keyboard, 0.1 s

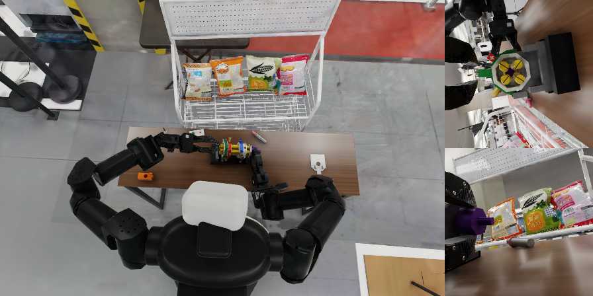R 145 1245 442, -18 -4 98, -19 98 0, 41. L -34 1147 435, 93 36 4, 3 -19 98, 23. Camera 1327, -1 94 35, 100 1 0

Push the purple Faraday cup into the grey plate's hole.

R> a1 x41
